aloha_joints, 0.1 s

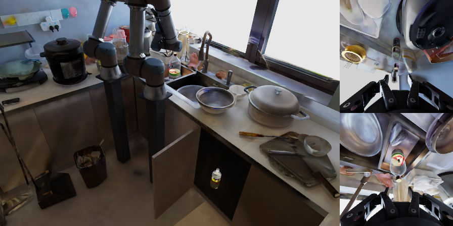R joints 100 -80 140 -195 -90 1, 498 9 230, 69 12 -71, -17 99 0, 62. L joints 94 -57 83 -159 -78 -12, 824 454 335, 66 25 -71, -36 93 0, 62. Camera -960 -1035 897, 65 47 -60, 60 -80 2
[1.635, -0.988, 1.442, -2.775, -1.357, -0.207, 0.71, 1.749, -1.391, 2.442, -3.396, -1.573, 0.016, 0.71]

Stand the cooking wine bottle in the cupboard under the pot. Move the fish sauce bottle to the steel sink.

[1.635, -0.908, 1.424, -2.835, -1.356, -0.208, 0.71, 1.753, -1.233, 2.408, -3.519, -1.575, 0.019, 0.71]
